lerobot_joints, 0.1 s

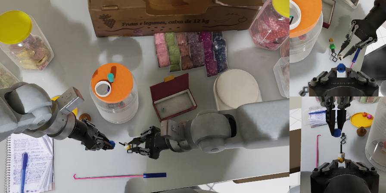R joints -11 42 -69 128 62 -34 10, 251 72 81, 12 69 -71, 96 -26 -8, 17. L joints 114 47 -41 -121 -94 19 30, 259 128 133, -21 -49 -85, -86 -33 40, 22. Camera 100 53 980, 32 -6 -95, -17 -99 0
{"right_j1.pos": -10.6, "right_j2.pos": 42.0, "right_j3.pos": -69.1, "right_j4.pos": 128.1, "right_j5.pos": 61.8, "right_j6.pos": -34.3, "right_j7.pos": 10.1, "right_grip.pos": 17, "left_j1.pos": 113.8, "left_j2.pos": 46.8, "left_j3.pos": -41.0, "left_j4.pos": -121.4, "left_j5.pos": -94.2, "left_j6.pos": 18.6, "left_j7.pos": 29.8, "left_grip.pos": 21}

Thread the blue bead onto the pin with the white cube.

{"right_j1.pos": -10.5, "right_j2.pos": 42.0, "right_j3.pos": -69.2, "right_j4.pos": 128.1, "right_j5.pos": 61.9, "right_j6.pos": -34.3, "right_j7.pos": 10.2, "right_grip.pos": 2, "left_j1.pos": 114.6, "left_j2.pos": 47.8, "left_j3.pos": -42.3, "left_j4.pos": -121.0, "left_j5.pos": -95.4, "left_j6.pos": 18.7, "left_j7.pos": 29.3, "left_grip.pos": 11}
